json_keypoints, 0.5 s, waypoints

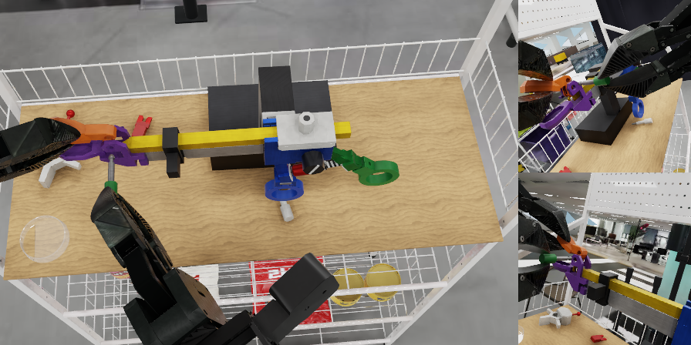R 475 164 230, 87 48 -14, 0 -28 -96, 11. L 540 209 250, 50 -79 -35, 12 46 -88, 13. Camera 239 38 774, 43 -3 -90, -8 -100 0
{"right": {"points": [371.5, 106.3, 246.4, 475.5, 168.1, 244.9, 475.5, 159.5, 215.2]}, "left": {"points": [479.8, 304.4, 291.8, 541.7, 216.7, 235.6, 537.8, 201.6, 264.4]}}

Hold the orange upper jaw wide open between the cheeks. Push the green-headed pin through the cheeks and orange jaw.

{"right": {"points": [371.6, 106.1, 246.3, 475.5, 166.5, 239.7, 475.6, 160.9, 220.5]}, "left": {"points": [479.6, 304.1, 285.2, 540.8, 213.7, 234.5, 538.4, 204.4, 252.0]}}
